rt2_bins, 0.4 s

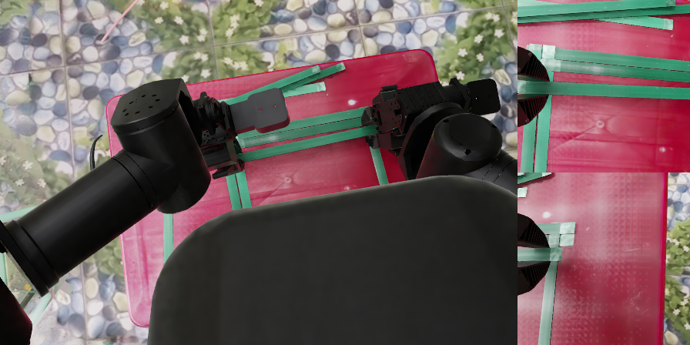R 367 -221 34, 21 11 -97, -98 1 -21, 14. L 370 9 37, 0 -24 -97, -100 0 0, 14. Camera 97 29 1030, 23 -5 -97, -22 -98 0

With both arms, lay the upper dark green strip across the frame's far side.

0 127 127 123 128 129 126 255 129 126 123 127 128 126 255
